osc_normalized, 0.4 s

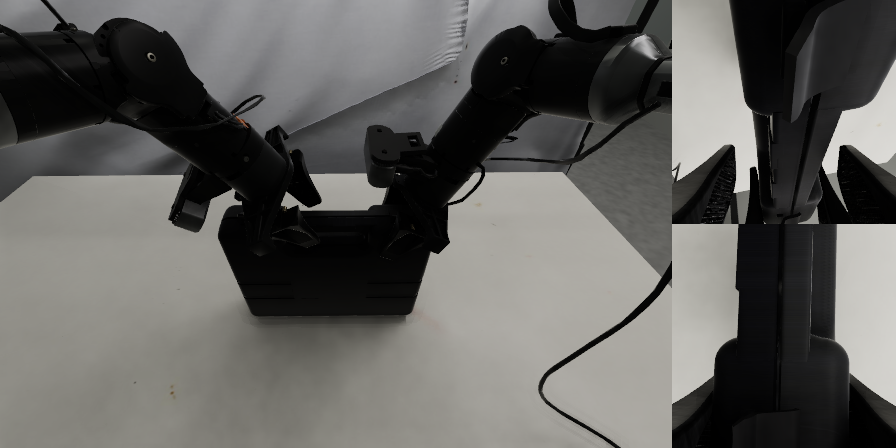R 325 -75 188, 0 46 -89, 100 0 0, 52. L 315 27 229, 17 -50 -85, 98 -1 21, 55. Camera 14 -10 489, 74 1 -67, -1 -100 -2

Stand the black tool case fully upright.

[0.046, -0.001, -0.010, 0.028, 0.014, -0.018, 0.75, 0.054, -0.003, -0.001, -0.005, 0.023, -0.007, -0.10]
